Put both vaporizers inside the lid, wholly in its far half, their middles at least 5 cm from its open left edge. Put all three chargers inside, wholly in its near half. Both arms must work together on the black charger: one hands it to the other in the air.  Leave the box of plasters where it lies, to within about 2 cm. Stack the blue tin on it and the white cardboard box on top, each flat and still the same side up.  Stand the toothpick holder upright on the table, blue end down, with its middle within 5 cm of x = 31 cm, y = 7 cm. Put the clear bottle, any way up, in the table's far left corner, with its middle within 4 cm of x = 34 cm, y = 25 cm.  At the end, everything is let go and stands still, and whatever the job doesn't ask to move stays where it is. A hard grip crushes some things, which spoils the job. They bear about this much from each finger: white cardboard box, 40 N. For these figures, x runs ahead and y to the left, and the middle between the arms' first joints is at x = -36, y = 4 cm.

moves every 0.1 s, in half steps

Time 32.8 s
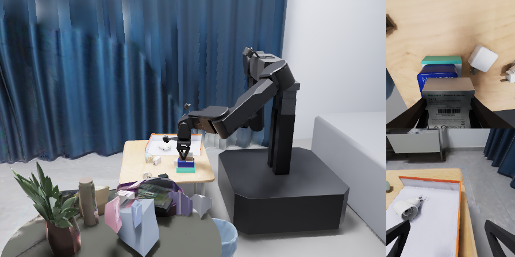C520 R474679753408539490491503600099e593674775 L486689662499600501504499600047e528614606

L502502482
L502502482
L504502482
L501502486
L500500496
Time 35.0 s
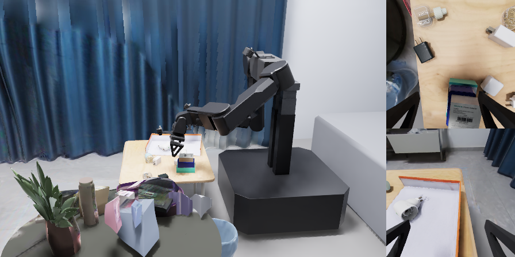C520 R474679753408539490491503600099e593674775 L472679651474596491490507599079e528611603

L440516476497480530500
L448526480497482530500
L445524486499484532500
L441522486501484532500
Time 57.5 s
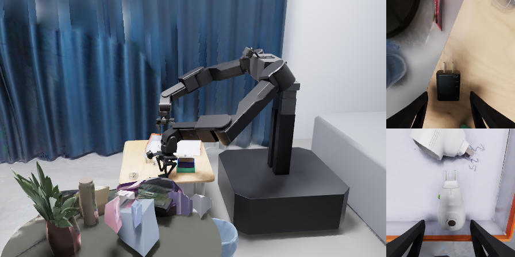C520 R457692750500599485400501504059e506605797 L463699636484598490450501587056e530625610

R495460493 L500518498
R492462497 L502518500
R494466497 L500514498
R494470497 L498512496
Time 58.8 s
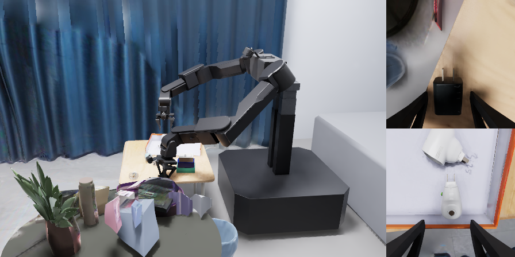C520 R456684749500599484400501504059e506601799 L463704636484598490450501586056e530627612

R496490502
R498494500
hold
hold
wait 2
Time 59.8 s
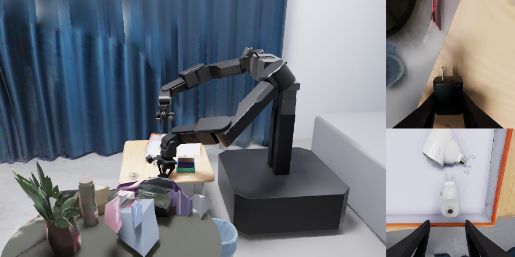C520 R456683749500599483400500504046e507601800 L462704636484598491450500587033e531627612

L500498496500500500468
L500498498500500500468
R505492488498498496500 L500470500500504504490
R513482473497498494500 L500442502497506508490
R512476461497496494500 L497422512496514518490
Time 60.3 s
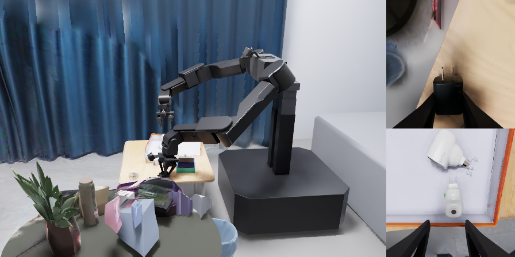C520 R458681747503598482400504505046e506600799 L465700637483598491451500587033e532626609

R515474455497494492500 L492414519495518526490
R515476455497494492500 L494416540495522530490
R516476447497492492500 L498422552495524530490
R520480448497492488500 L507436565493526529490
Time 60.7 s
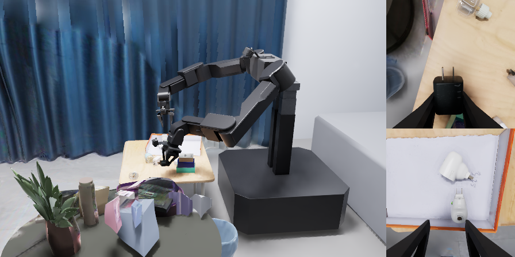C520 R460675740510597479401511503046e505598797 L465687644464593489463496593033e535625604

R517482450497492488500 L513448566491526531490
R515482453497492490500 L519462570489526531490
R515480455497492490500 L527478571489524529490
R512480461497494488500 L532490578487524525490
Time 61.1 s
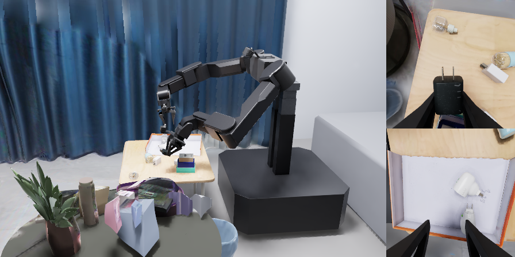C520 R464670732520595475402519497046e503597793 L466679653442580487476499597033e535627606

R510482459497496488500 L529490584487524527490
R510484459499496490500 L526488595487526529490e490532541
R513482457497494488500 L528490592487524527490
R515476449496494485500 L533498586486522523490
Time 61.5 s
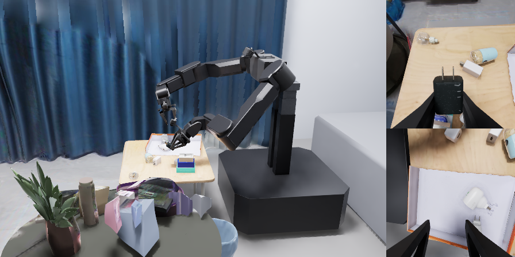C520 R468664724530591472404529492046e500595787 L470676667425564487489507599033e533632613

R516472445496494485500 L527490583481522528490
R520472442496492485500 L525488589481520526490
R520474442498494486500e482466442 L523484589481518526490e470516573
R517486450499496490500e484466446 L517478588481518528490e467510579
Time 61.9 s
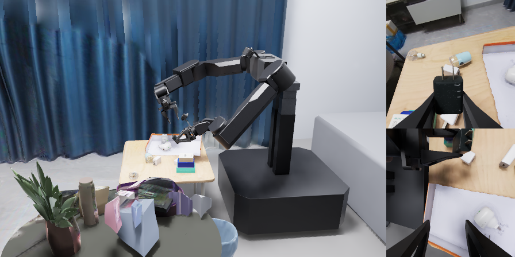C520 R472658713541586469409539487046e498592780 L476673683412546489498519598033e528635625

R512494467502494496500 L515492570484510522490
R511500475 L510496555482510518490
R508510483 L504496543487504513490
R510512485502498496500e495490473 L501496532489502513490
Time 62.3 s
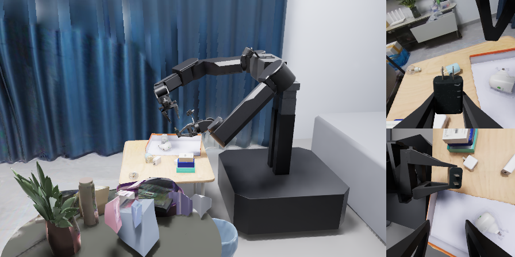C520 R474657709543585468410540486046e497589776 L478670694406532490500527596033e526638635

R510514485e495490471 L509510529491502505490
R505512490 L509506527493502505490e510522523
R499506492 L504502523493502505490e512522517
R501506494 L504506517
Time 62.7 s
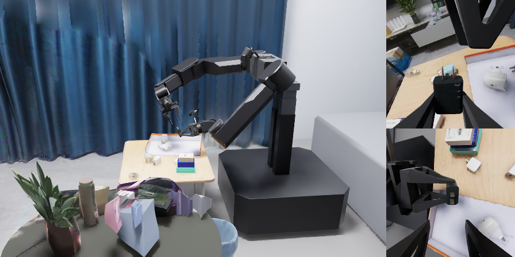C520 R475658708544584469410541485046e496588774 L480671698405529491500532595033e528642639

R501508494500498500500 L502500516498500504490
R503508494 L500492520497500508490e521526508
R501510492e496494481 L502496520495500506490e530536505
R501510492e496492479 L505510509500496498490
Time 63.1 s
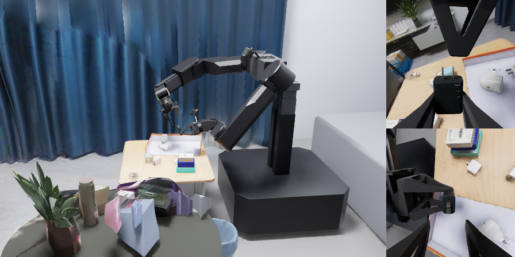C520 R476658707545584468410542484046e496588774 L481670701404526490499533594033e531646640

R498508496 L499502506
R496504496 L495494506e504506502
R498506496 L495494506e504506502
R498506496 L498498504
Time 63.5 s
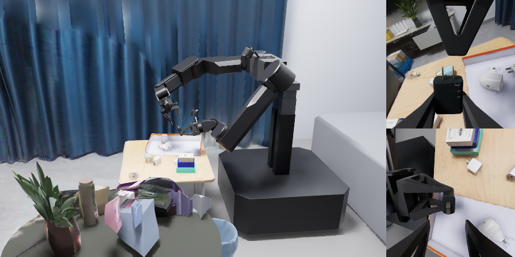C520 R476658707544584469410542484046e496587773 L480670701404526490499534594033e532647640

R498504496 L500500504
L499498506
L498498504
hold
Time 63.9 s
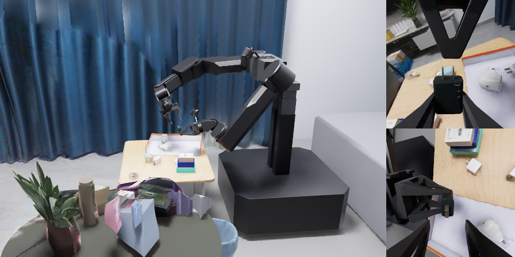C520 R476659707544584469410542484046e496587772 L480670702404526490499534594033e532647641

hold
hold
R511512491
R520522484502500498500
R526520483
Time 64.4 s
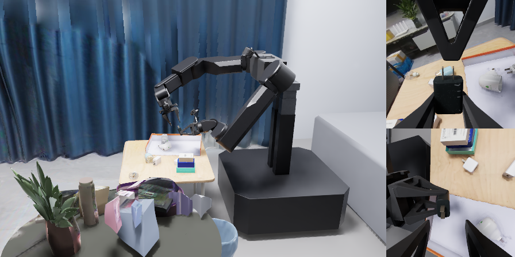C520 R475660706542585469409540487046e496587772 L480670702404525490499534594033e532647641

R526522485
R527528489
R527528491
R525522491
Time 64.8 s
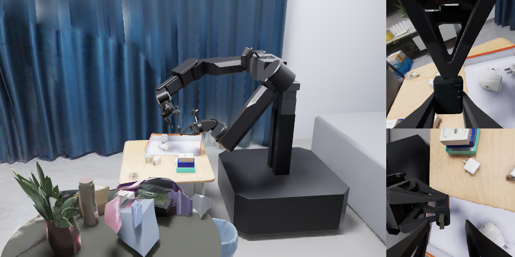C520 R476663705542585470409540487046e496589771 L480670702404525490499534594033e532647641

R523520490
R523520490
R525520491
R523518490
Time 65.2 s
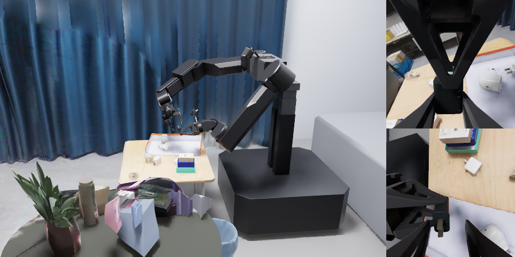C520 R478666704542585470409540487046e496590770 L480670702404525490499534594033e532647641

R521512492
R517508492
R515506494
R515506494
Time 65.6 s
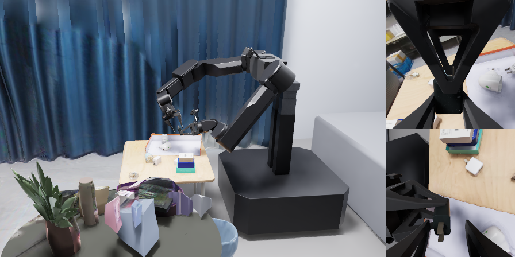C520 R478667704543585470410541486046e496591770 L480670702404525490499534594033e532647641

R515506496
R515506496
R513504495
R506502497
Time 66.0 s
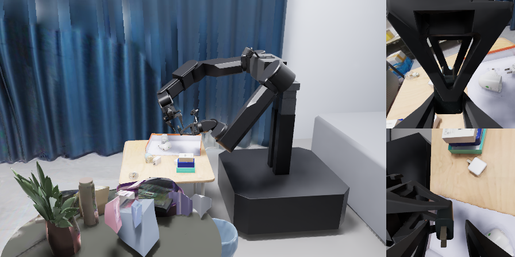C520 R480668703544585470410542486046e496592770 L480670702404525490499534594033e532647641

hold
hold
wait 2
R502500500500500500460
R500500500500500500460
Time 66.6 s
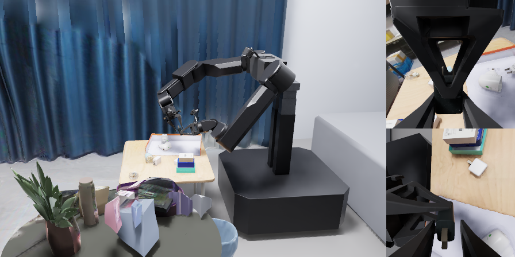C520 R480667703544584470410542485027e496592770 L480670702404525490499534594033e532647641

R500500500500500500467
R496500502500502500480
R498500502500502500480
R498500502500502500480
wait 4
L500498500500500500519
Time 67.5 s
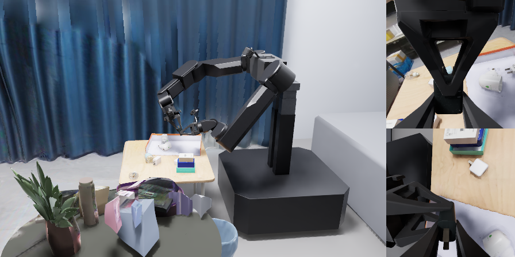C520 R480668703544584470410542485020e496592770 L480670702404526490499534594033e532647641

L500498500500500500519
L500498500500502502517
hold
hold
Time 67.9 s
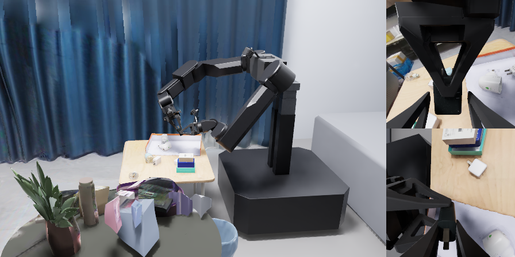C520 R480668703544585470410542486020e496592770 L480670702404524490499534594050e532647641

hold
hold
L526494501
L554486504
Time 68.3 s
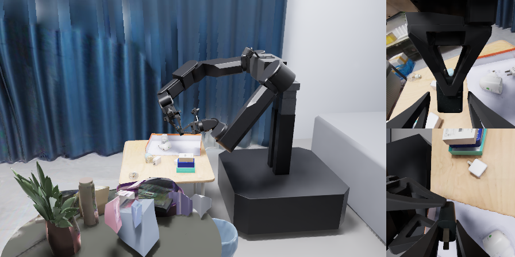C520 R480668703544585470410542486020e496592770 L482667703403522490498535594050e534648640

L558496504503500494500e562552484
L553510498503500488500e575560480
L519520474506498483500
L486518464504500482500
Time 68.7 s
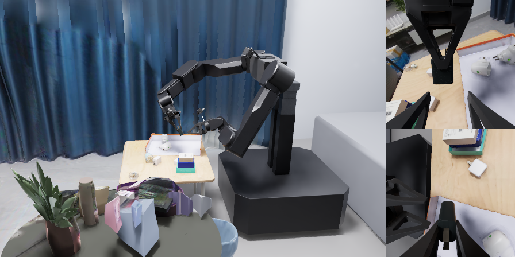C520 R480668703544585470410542486020e496592770 L490672703406534492503533594050e542655638

L456510457500504482500e487474454
L444508458500506478500e481466450
R489482507 L443506452505502474500
R482466514502500502490 L438506455503506472500
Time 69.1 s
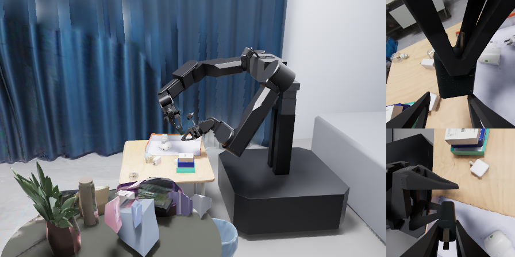C520 R481667703545584470411543485020e496592771 L482679696416555496516530594050e539649630

R485474529503500506490 L436498457505506474500
R489482543505500511490 L440502455503504472500
R504504561508500515490 L440504455503504474500
R523516563510496515490 L431508444503502472500
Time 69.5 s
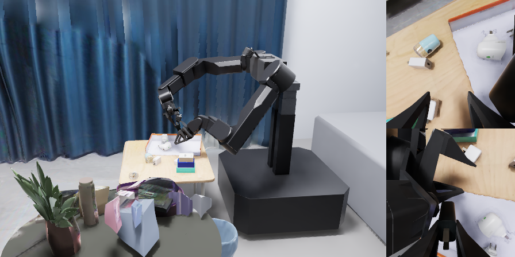C520 R478666712537589474407535488020e497588777 L474683693433574507531520593050e535643623

R536520556511496513490 L425512428499500472500
R532520554510496517490 L428514436499500472500
R530526556512496519490 L428518440501502470500
R531528554512496517490 L424522436501502470500
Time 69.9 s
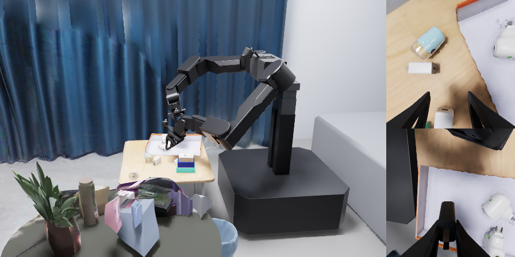C520 R482672722525595483403523490020e500588788 L464688686454588513541508591050e531635619

R529534545512496515490 L421522429501498474500
R528542539512496515490 L421524431501498476500
R527538531509496511490 L435520445500498480500
R531552527509496509490 L459508471499494492500
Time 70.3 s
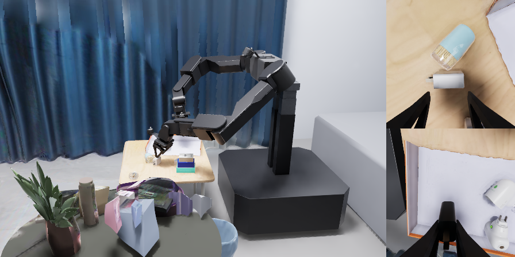C520 R484679729512599491401511490020e502589793 L453693676469594515544501590050e526629620

R521560528513498513490 L479498490
R524560525511498511490 L492496501
R520540518506498505490 L494496503
R515532512504500502490 L494496503
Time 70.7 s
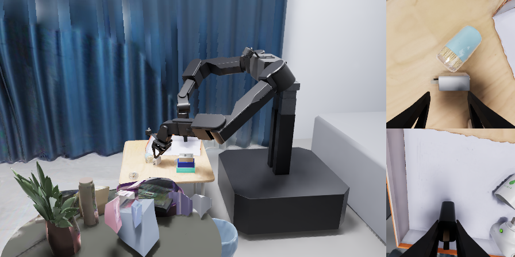C520 R486688732504600497401504490020e503594793 L452693675469594514543501590050e526628621

R505530511504500504490 L494496503
R511534507504498500490 L494496501
R509532507504498500490 L494494499
R503526506504500502490 L496494500
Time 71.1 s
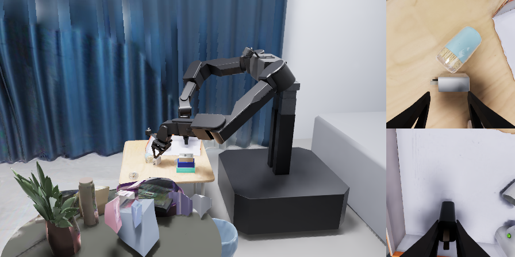C520 R487693734503600498401502490020e503597793 L452693675469594514543500591050e525628621

R502522504 L496494500
R502522502504500502490 L498496502
R502522502
R502522500
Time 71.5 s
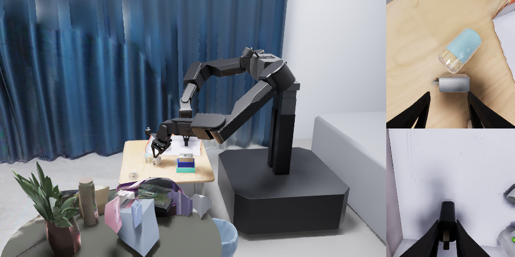C520 R488696734501600499400501491020e503599793 L451692675469594514542501591050e525628621

R500518502504498502490e502518498
R500512502e502516500
R502506496
hold
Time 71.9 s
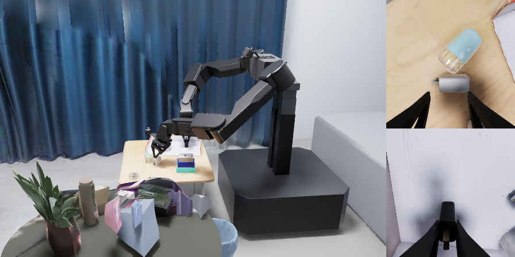C520 R488697734501600500401501490020e503601793 L451692675469594514542501591050e525628621

hold
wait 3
R500502500500500500533 L500500500500500500540
R500504500500500500533 L500500500500500500540
R500502502500500500529 L500500500500500500529
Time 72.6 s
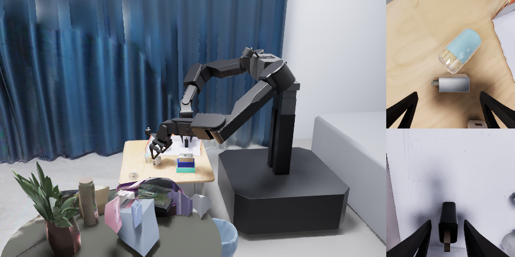C520 R488698734501600500401501490046e503601793 L451692675469594514542501591087e525628621

R498498500500500500510 L500500500500500500509
R496498500
R496498500
R496496500
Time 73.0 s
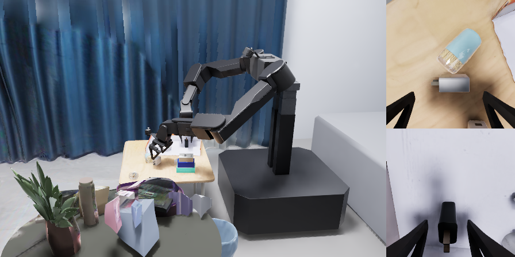C520 R488698734501600501400501490051e503601793 L451692675469594514542501591092e525628621

R498496500
R498470500 L498502502
R500444500 L496506504
R496422500 L496508502
R498416502 L496510498
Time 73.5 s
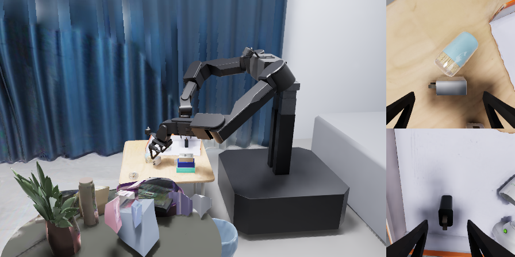C520 R487689734501600501400501490051e503596794 L451693677468594515543500590092e525628622

R500422516 L499512494
R502426518 L499514494
R499426524 L498518496
R499428530 L498522496
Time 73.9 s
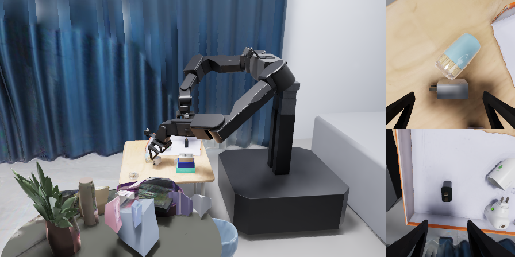C520 R487676737501600501401501490051e505588800 L449694677468594515542500591092e524629623

R497434544 L500528496
R496440554 L500532496
R495448564 L503534494
R495456564 L505532492
